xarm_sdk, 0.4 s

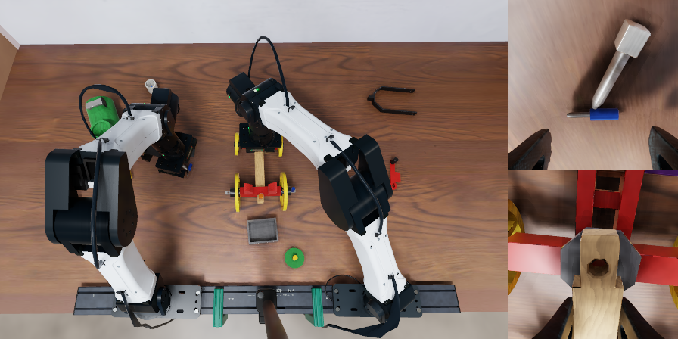R 376 17 56, 0 3 -100, 3 -100 -3, 23. L 341 215 37, -3 -12 -99, 96 -27 1, 61. Camera 56 27 794, 34 0 -94, 0 -100 0
right.set_servo_cartesian([376.2, 16.8, 55.8, -178.2, 0.0, 1.4])
right.set_gripper_position(215)
left.set_servo_cartesian([340.9, 214.5, 36.5, 179.5, 7.3, 74.0])
left.set_gripper_position(562)

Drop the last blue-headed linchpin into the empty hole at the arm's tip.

right.set_servo_cartesian([376.2, 16.9, 56.0, -178.1, 0.1, 1.4])
right.set_gripper_position(69)
left.set_servo_cartesian([333.2, 213.8, 18.9, 180.5, 7.6, 74.4])
left.set_gripper_position(564)
